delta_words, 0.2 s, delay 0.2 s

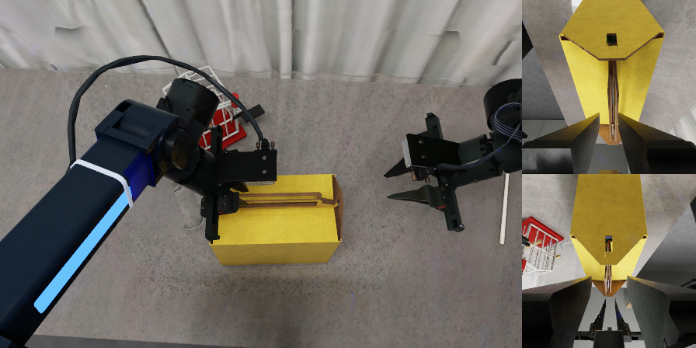R 192 584 226, -70 71 -1, 2 1 -100, 33. L -42 605 217, 46 89 -1, 1 0 100, 21. Camera 873, -2 92 39, 100 2 0

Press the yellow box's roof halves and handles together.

R tipaway 0 open 1 L right 16 down 28 away 5 ccw 1 tipleft 2 open 1
